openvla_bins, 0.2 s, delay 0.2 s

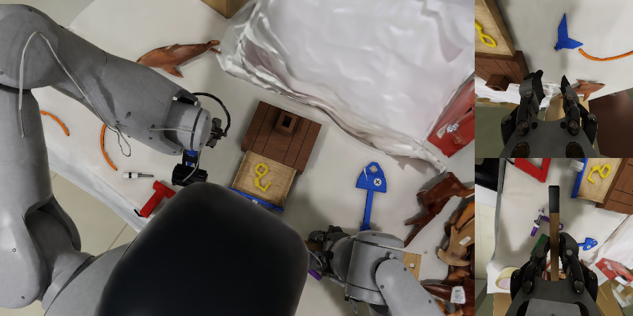R 160 175 1073, -21 4 98, 17 -98 7, 17. L -75 -62 1170, 11 -1 99, -97 -24 10, 31. Camera 1221, 0 -23 -97

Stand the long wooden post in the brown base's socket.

127 86 128 150 156 83 0 128 128 128 128 128 128 69
